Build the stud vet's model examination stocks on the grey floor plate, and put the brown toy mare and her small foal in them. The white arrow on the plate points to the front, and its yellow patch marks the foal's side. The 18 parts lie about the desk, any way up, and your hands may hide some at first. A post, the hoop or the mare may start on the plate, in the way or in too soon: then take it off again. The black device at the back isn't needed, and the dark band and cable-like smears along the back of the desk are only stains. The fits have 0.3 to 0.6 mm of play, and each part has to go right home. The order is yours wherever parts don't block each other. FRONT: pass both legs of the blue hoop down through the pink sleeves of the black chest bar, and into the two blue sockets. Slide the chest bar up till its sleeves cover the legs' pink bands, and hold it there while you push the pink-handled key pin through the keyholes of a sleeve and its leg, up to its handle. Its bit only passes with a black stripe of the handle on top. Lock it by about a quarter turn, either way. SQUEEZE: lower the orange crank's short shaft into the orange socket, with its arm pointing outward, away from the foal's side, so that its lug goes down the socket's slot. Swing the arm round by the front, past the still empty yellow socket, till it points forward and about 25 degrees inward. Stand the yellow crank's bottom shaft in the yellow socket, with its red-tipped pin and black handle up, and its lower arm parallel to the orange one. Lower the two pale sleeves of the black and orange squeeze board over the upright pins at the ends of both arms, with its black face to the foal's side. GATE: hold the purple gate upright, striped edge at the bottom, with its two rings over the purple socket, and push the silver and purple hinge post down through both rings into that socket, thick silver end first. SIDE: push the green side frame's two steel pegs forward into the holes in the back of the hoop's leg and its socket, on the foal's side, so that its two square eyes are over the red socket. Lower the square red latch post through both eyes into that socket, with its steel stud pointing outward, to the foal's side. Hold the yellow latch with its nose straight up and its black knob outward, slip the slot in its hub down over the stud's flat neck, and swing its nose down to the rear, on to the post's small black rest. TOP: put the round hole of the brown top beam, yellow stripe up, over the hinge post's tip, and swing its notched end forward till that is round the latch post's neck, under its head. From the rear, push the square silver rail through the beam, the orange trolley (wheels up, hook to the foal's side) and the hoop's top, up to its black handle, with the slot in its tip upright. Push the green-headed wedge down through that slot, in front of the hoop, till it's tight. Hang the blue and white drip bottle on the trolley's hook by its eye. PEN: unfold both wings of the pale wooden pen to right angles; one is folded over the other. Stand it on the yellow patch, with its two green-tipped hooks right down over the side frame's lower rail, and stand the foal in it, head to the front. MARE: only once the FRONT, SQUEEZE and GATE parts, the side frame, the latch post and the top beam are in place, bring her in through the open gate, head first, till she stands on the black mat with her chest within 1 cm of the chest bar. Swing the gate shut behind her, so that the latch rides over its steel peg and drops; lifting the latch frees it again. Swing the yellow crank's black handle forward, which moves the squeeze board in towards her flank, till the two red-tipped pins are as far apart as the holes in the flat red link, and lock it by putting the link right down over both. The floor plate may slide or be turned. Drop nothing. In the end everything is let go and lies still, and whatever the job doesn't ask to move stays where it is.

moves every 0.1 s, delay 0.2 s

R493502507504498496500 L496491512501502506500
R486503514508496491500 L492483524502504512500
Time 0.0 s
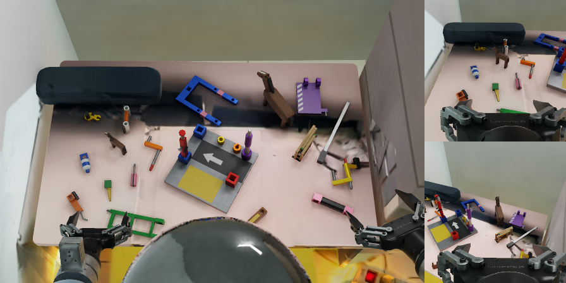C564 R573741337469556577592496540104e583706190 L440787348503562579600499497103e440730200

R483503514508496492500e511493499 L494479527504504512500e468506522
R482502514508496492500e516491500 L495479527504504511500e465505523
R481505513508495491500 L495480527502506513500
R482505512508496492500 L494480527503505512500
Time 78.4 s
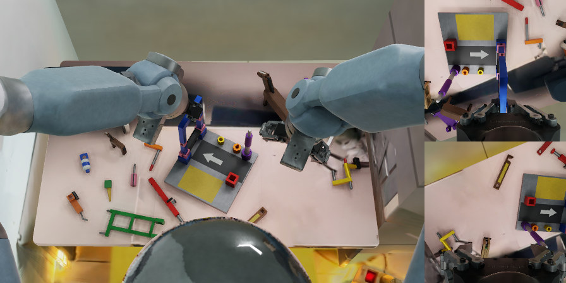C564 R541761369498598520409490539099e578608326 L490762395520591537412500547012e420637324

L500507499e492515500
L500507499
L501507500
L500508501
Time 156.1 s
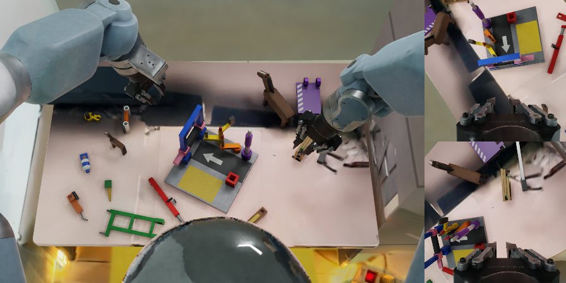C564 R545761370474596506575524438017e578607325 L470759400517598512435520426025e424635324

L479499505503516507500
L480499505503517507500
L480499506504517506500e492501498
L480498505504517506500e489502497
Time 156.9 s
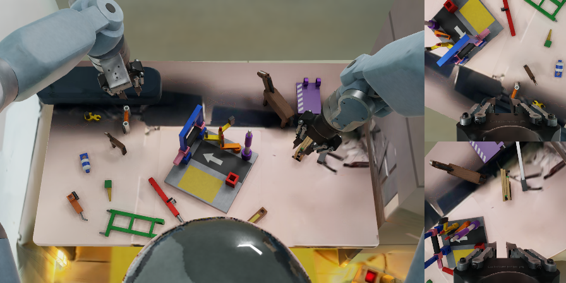C564 R545761370474596506575524438017e578607325 L455759402505599514405509471025e420635323

L481513503503515506500e492509500
L486527502502514504500
L493522498500508503500
L495523499
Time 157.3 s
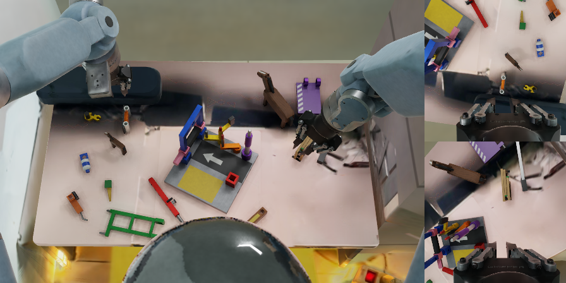C564 R545761370474596506575524438017e578607325 L448765403500598517400501496025e419637323

L499528503501501500500
L497536500
L496525500
L498519501
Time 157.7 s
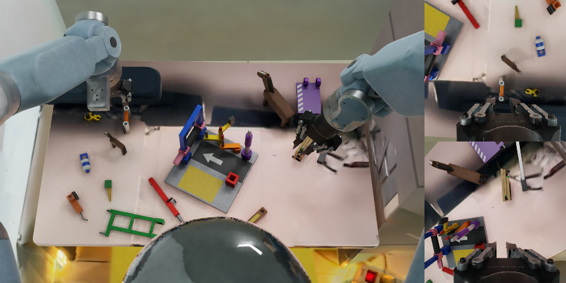C564 R545761370474596506575524438017e578607325 L447776403501598517400501498025e420644325

L499517503
L498518501
L497514501
L498511502
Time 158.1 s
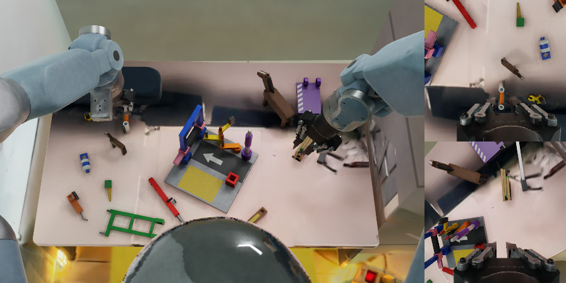C564 R545761370474596506575524438017e578607325 L447782403501598517400501498025e421649326

L499509502
L499508502
L498507502
L498507502
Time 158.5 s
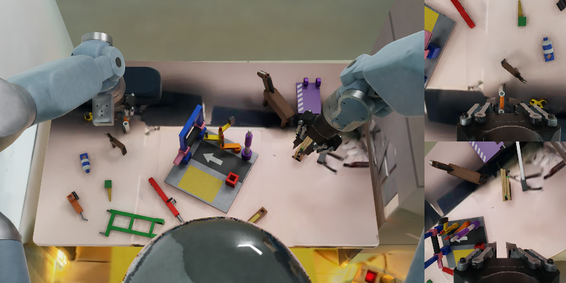C564 R545761370474596506575524438017e578607325 L447787403501598517400501498025e422653326

L498507502
L498505501
L498502501
L498500502
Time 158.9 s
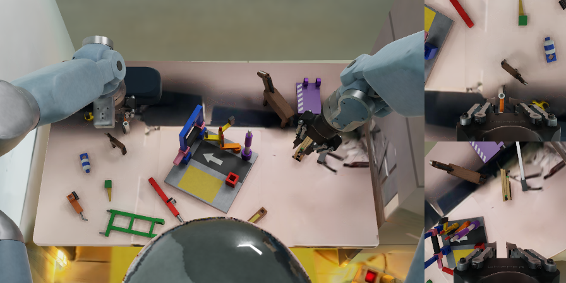C564 R545761370474596506575524438017e578607325 L447789403501598517400501497025e423655327

L499500502
L499500501
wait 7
L500508502
L500515503
L500517502
L499514502
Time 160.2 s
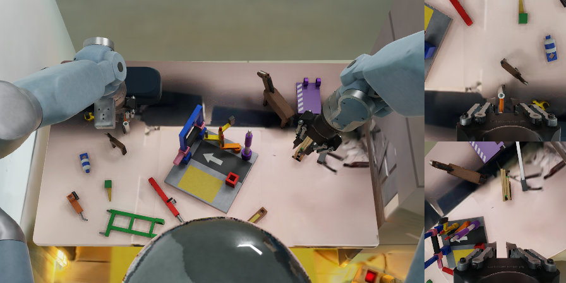C564 R545761370474596506575524438017e578607325 L447792404500598518400501498025e424657327

L499511503
L498510502
L498508502
L499507502
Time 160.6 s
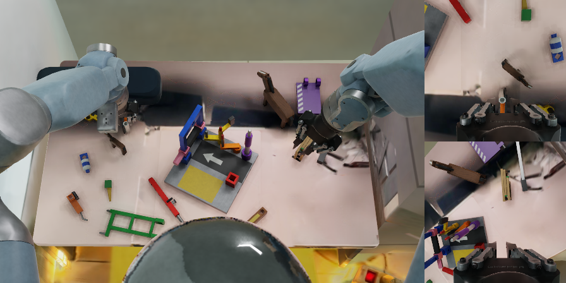C564 R545761370474596506575524438017e578607325 L447797404500598518400501498025e426661327

L500507502
L500507501e498511498
L499505501e497510498
L500504501
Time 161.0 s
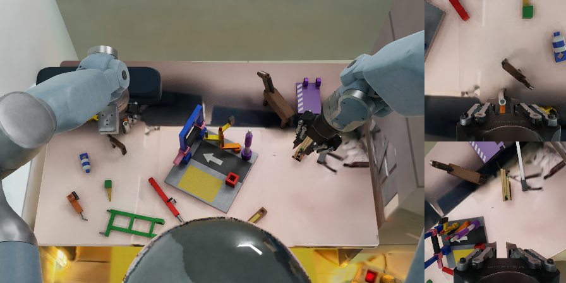C564 R545761370474596506575524438017e578607325 L447800405500598518400500498025e427664327

L499501501500500500474
L500500500500500500474
L501500501500500500484
L501500501500500500486
